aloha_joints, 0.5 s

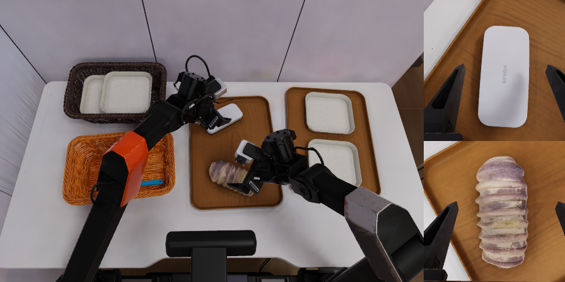R joints 32 96 -57 8 21 -23, 291 -78 87, 31 63 -71, 89 -46 -2, 93. L joints -33 142 -131 30 -15 15, 488 -35 72, 42 -60 -68, -81 -58 2, 79. Camera -1 3 860, 44 -1 -90, -1 -100 1
[-0.572, 2.475, -2.280, 0.522, -0.269, 0.263, 0.85, 0.566, 1.684, -0.988, 0.142, 0.365, -0.400, 0.99]

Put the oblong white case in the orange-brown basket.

[-0.572, 2.478, -2.265, 0.506, -0.268, 0.261, 0.85, 0.572, 1.694, -0.972, 0.115, 0.369, -0.406, 1.00]
